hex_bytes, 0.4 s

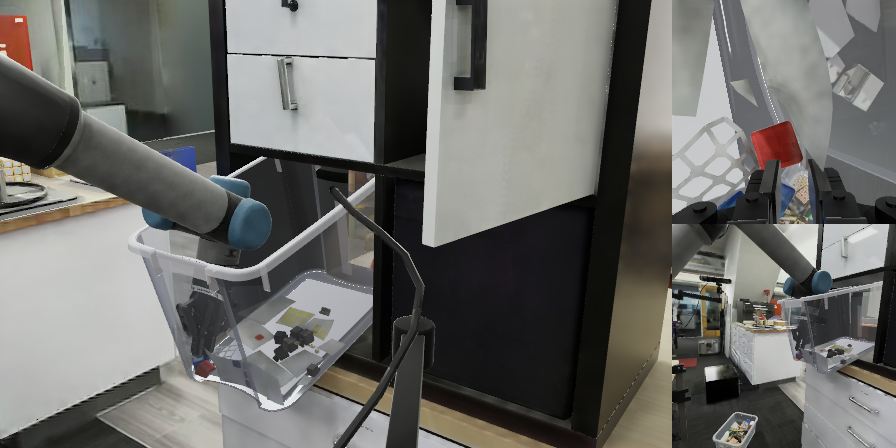R -238 549 1096, -18 97 -18, -65 -26 -72, 15. Camera 570, 0 28 96, 100 0 0

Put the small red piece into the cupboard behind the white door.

7D77E78177F37F97FEA2B
